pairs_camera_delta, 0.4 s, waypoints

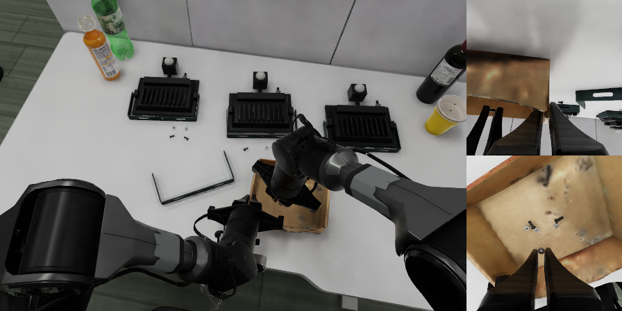R 101 89 682, 1 45 90, 78 56 -28, 6. L 36 98 685, 18 -32 93, -98 -12 15, 6. Camera 705, 0 -45 -89

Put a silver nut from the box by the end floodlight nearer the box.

R: position x=+128 y=-64 z=+1 rotation rx=+0.2 ry=+9.9 rz=+19.6 grip=-5 | L: rotation rx=+0.1 ry=+0.0 rz=+0.0 grip=-4
